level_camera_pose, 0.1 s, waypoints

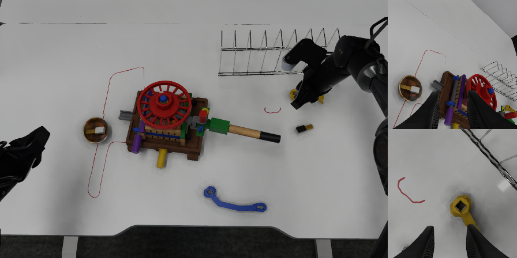R 262 782 457, -15 97 20, 69 -4 72, 30. L -283 603 260, 28 45 85, 77 -63 8, 26. Camera 853, -1 91 42, 100 1 0
R565695364485597520569496572030 L429651315528545585577437508026

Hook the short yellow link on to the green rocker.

R565694367485596523569494572031 L429651315528545585577437508025
